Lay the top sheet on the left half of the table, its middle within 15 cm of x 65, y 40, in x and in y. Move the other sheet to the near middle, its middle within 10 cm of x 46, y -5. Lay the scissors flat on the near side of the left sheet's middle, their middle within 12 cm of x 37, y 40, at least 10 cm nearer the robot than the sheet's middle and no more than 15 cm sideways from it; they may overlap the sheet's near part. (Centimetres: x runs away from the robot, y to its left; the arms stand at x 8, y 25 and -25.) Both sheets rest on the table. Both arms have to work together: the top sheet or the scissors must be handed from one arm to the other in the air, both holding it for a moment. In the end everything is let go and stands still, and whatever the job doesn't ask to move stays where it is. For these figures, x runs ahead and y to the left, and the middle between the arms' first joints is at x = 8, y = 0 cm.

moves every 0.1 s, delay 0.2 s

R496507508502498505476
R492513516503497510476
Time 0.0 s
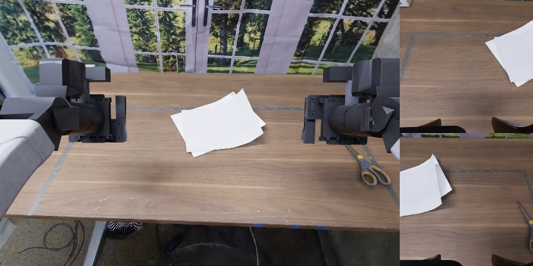C547 R571606346502569573600500498074 L445606347501569573600499499074

R483532528504493520489
R477555534501490528509
R471571536498486534500
R466574532497484538500
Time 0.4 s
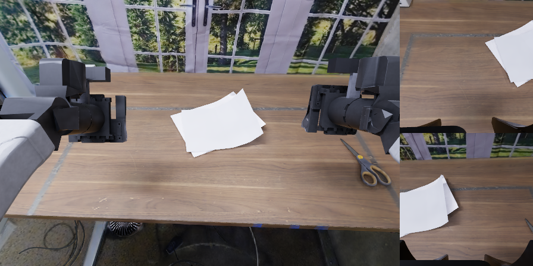C547 R569603356493556583600510502052 L445606347501569573600499499074

R465566527498484538500
R465561521497484536500
R468557515493488526500
R471556511489493517500
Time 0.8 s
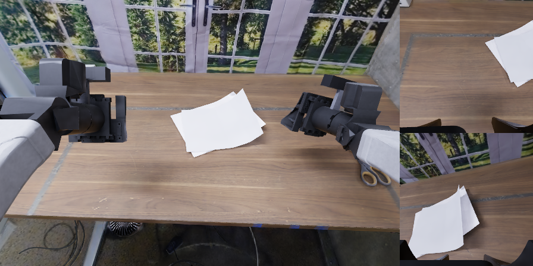C547 R562619374466539585590538519051 L445606347501569573600499499074

R478545506489496510500
R482534504492498506500
R487521502495498504500
R492513500496499503500
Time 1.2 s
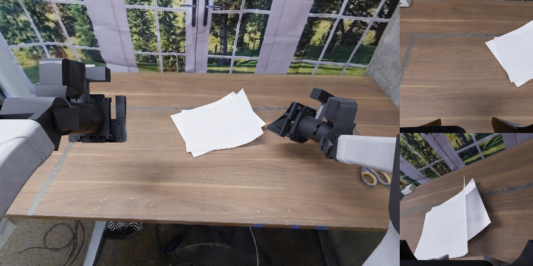C547 R556633379454536581582553522051 L445606347501569573600499499074

R495512499496499502500
R495511499497499502500
R495511499497499501500
R496512499497499501500
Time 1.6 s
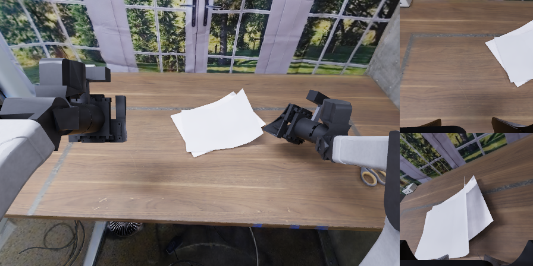C547 R554634380454536581581555522051 L445606347501569573600499499074

R496511498497499501500
R497507498
R498503499
R499501499
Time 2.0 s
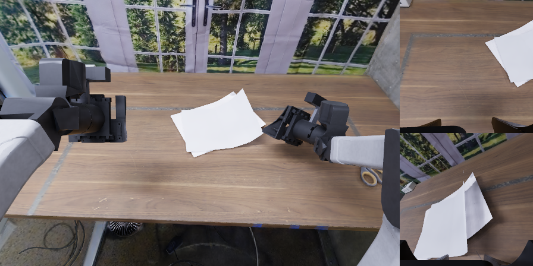C547 R554636380453538580580556521051 L445606347501569573600499499074

hold
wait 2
R497504505
R494506510
R488511521
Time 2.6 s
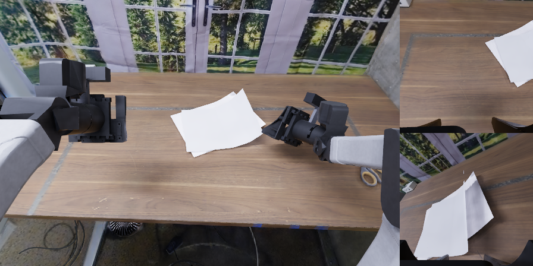C547 R553636380452538579580556521051 L445606347501569573600499499074

R485511530
R487510532
R490509528
R496505522500503499500
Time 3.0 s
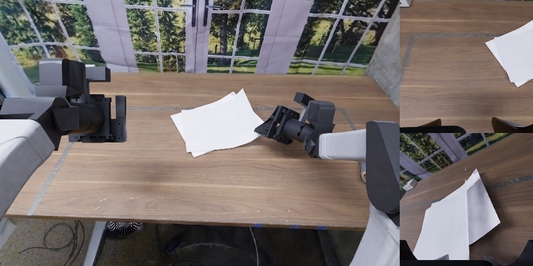C547 R549640385450538578579557523051 L445606347501569573600499499074

R500502517501503499500
R502500511501503499500
R503500507500503499500
R503499505
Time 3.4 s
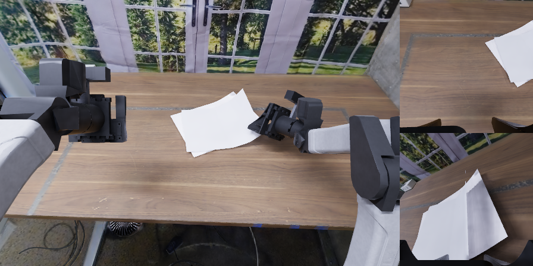C547 R545643391449538577579557523051 L445606347501569573600499499074

R504498505
R504499505
R504499504
R503500503
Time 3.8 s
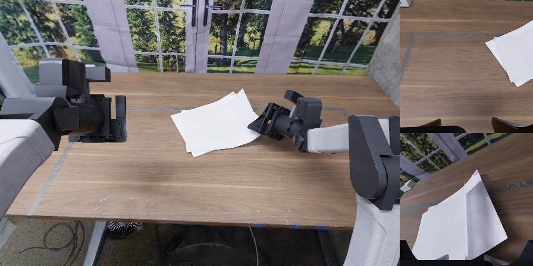C547 R545644392450538578579557523051 L445606347501568573600499499074

R502501501
hold
hold
hold
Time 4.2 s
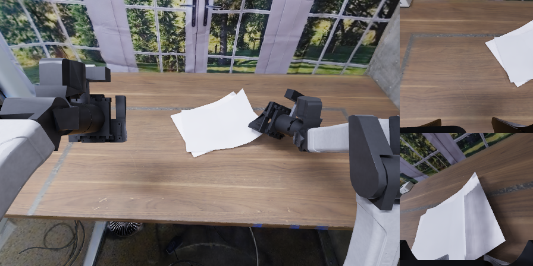C547 R545643393452538579580556522051 L445606347501568573600499499074

hold
R500500500500500500460
R500500500500500500460
R500500500500500500465
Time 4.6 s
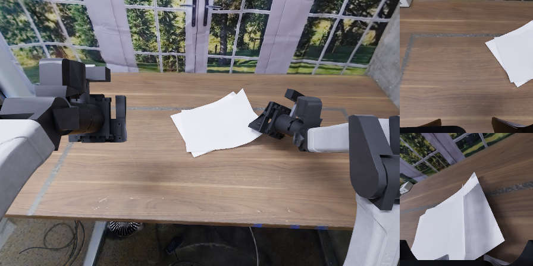C547 R546643393452538579580556521043 L445606347501568573600499499074

R500500500500500500487
hold
hold
hold
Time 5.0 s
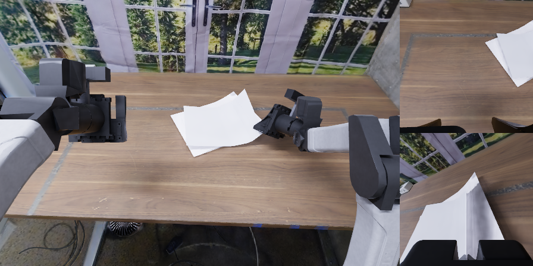C547 R546643393452538579580556521001 L445606347501568573600499499074

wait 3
R498488500500500502499
R496476500500500503499
R488451500500501507499
R479427501502501511499
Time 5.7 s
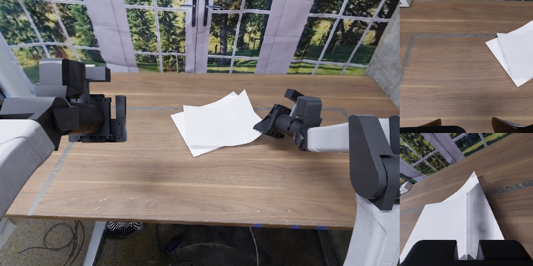C547 R546644393452539578579557520001 L445606347501568573600499499074

R458416500506501510499
R442417500508501508499
R429442495506501506499
R426466493504502504499
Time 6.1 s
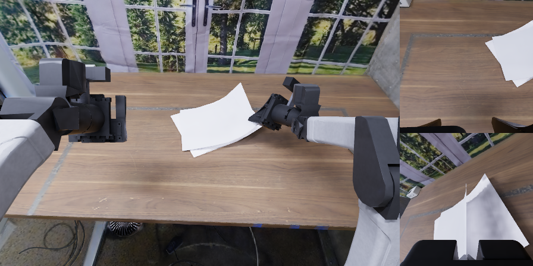C547 R540634393450540577575564516001 L445606347501568573600499499074

R429483493502504502499
R431486496502506502499
R431487500503506502499
R432495501501506501499
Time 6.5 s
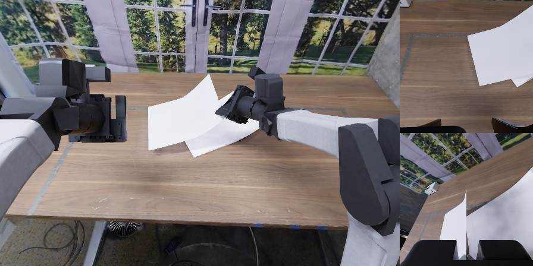C547 R512622389445536575572566522001 L445606347501568573600499499074

R432502501500506501499
R432503500500507500499
R432501500500506501499
R431500500500506501499
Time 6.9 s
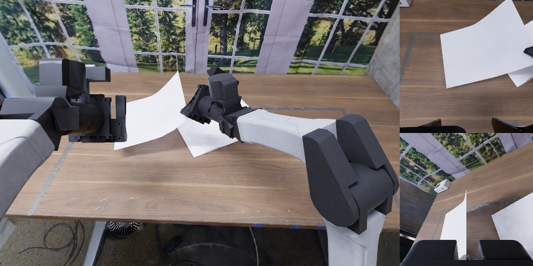C547 R481620386444534576572566523001 L445606347501568573600499499074

R436510501501506501499
R441521501501506500499
R463539503501505496499
R482551505501505493499
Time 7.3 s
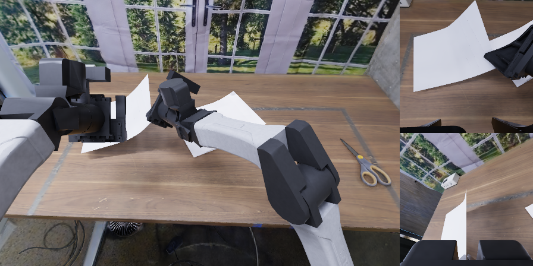C547 R455622384445533577571566523001 L445606347501568573600499499074

R500548507502504492499
R507539510504503493499
R509524508504502495499
R510522504502501495499
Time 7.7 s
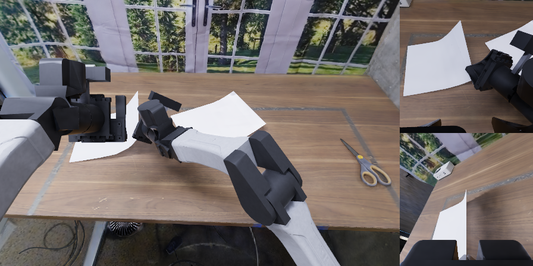C547 R446637383449536578575562521001 L445606347501568573600499499074

R511523502500501495499
R510523500499501495499
R509522500499501495499
R509519500499501495499
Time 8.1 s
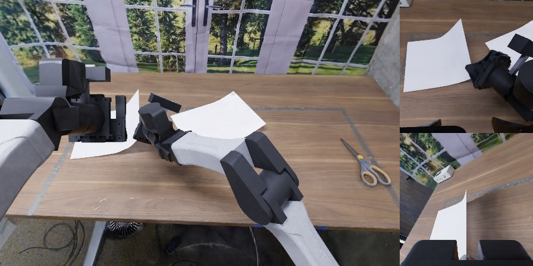C547 R446638384450533580576561523001 L445606347501568573600499499074

R509518501499500496499
R509517501499500496499
R507515499499500497499
R505510501
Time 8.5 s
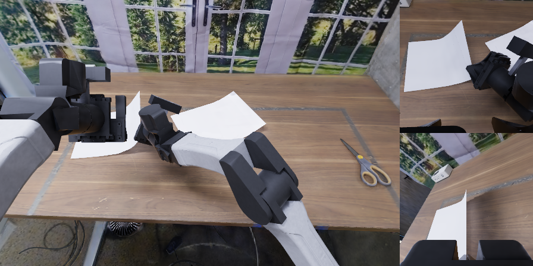C547 R447639384450534580577560522001 L445606347501568573600499499074

R504504502
R503500503
R502499502
R502499501
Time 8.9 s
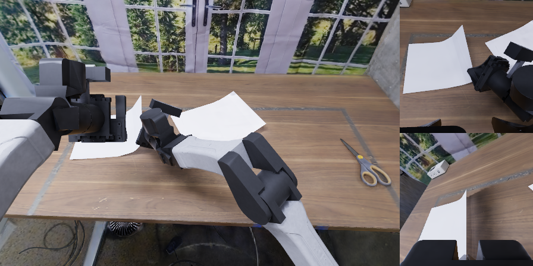C547 R448644383451536579578558522001 L445606347501568573600499499074

hold
hold
R499498500
R499497500
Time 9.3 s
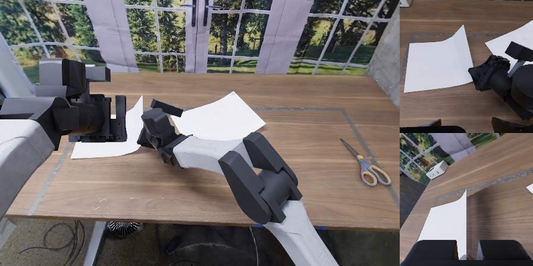C547 R449644384451536580579558522001 L445606347501568573600499499074

R499497500
R499497500
R499497500
R499498500
R499497500500500500540 L500500500500500500482
R499497500500500500540 L500500500500500500482
R504491491500500500540 L500500500500500500494
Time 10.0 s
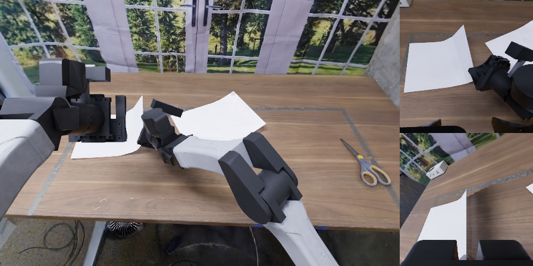C547 R449644384452536580579558522006 L445606347501568573600499499068

R510485482500500500528 L500500500500500500506
R527474467500500499511
R539452460503499500505
R554442470505499499500
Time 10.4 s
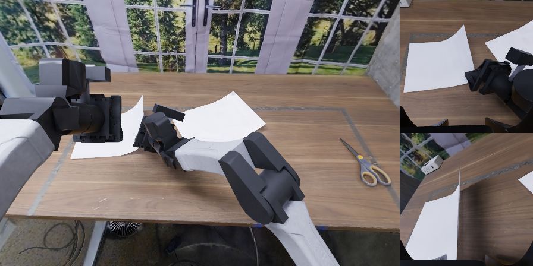C547 R453649380453541578581555519058 L445606347501568573600499499054

R564445483506498496500
R574461493505497493500
R581479495503496489500
R579488490501494487500
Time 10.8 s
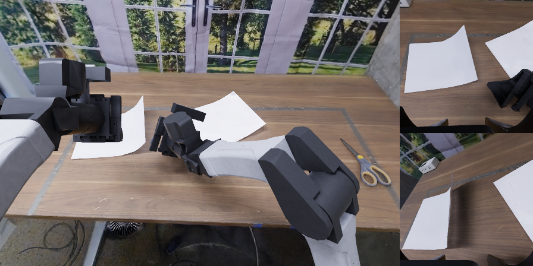C547 R471638371456543579584551519061 L445606347501568573600499499054

R575488486500493487500
R572483486502492488500 L508503506500502500500
R572480487503491488500 L515506512500503500500
R573482488503491487500 L527513522500505500500
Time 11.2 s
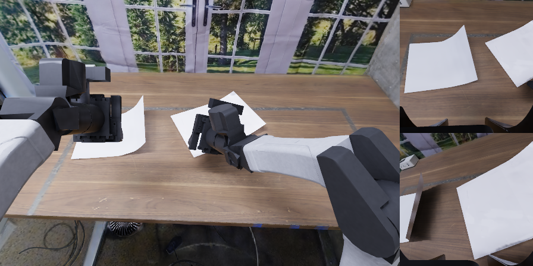C547 R501637370463551577590540517061 L445606347501568573600499499054

R573485488502491487500 L537521529498507500500
R573487487502490487500 L543526534497508500500
R572487487503490487500 L544526536497507500500
R572487487503489486500 L545524537498507500500
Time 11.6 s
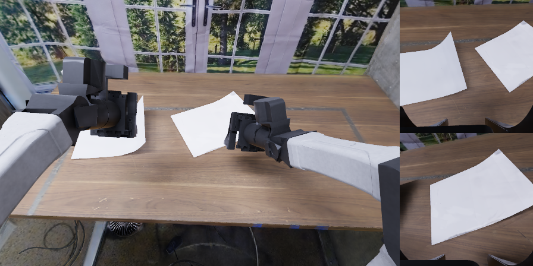C547 R528635367468558575594528519061 L454609355507566574600500491054

R571488488503489486500 L546524537498507500500
R571489489503489485500 L547525537498508501500
R571488491504488484500 L547526537498508501500
R571486494506489487500 L547527537498508501500
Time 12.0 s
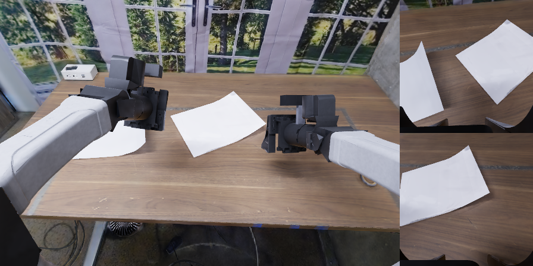C547 R556635364474565572597516520061 L470615367515567573598500480054

R572481500508489489500 L547527537498509501500
R573482502508490492500 L547529537498510501500
R572488503507490495500 L548531537499511501500
R571498501506491497500 L545537534499510501500
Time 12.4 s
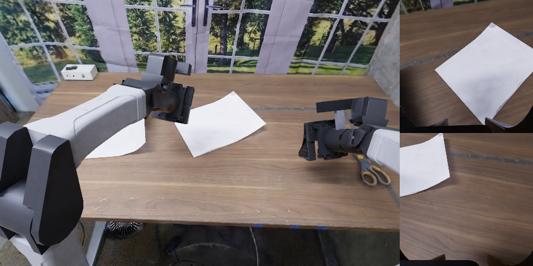C547 R580636359479569569597507523061 L483621379521567571596500472054

R571501500506491498500 L544542531498510501500
R570501501506491498500 L537547526497509501500
R570500503507491497500 L532549523497508501500
R559504505507492496500 L524547517497506501500
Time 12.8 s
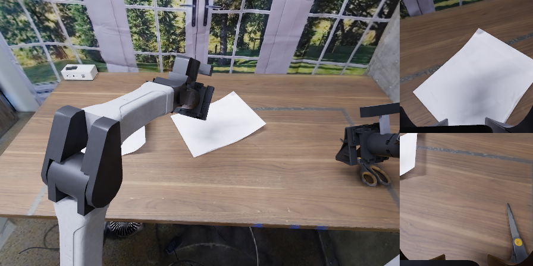C547 R610638356479569569597506524061 L498630393527566570593501463054

R548509505507492496500 L519544512497504501500
R529509506505493497500 L513536507497503500500
R518508506505494498500 L510530504498503500500
R509500507504496498500 L508522501498502500500
